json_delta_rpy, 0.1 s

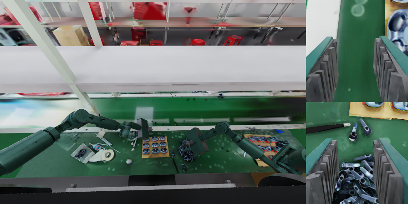R 288 -235 141, -7 49 -87, 99 14 0, 25. L 446 2 67, 17 -53 -83, -99 -10 -13, 25. Base. Camera 60 0 930, 64 -2 -76, -2 -100 1

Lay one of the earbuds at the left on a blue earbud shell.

{"right": {"grip": 0.32}, "left": {"position": {"x": -0.7, "y": 45.2, "z": -2.8}, "rotation": {"roll": 1.0, "pitch": 1.4, "yaw": -2.9}}}
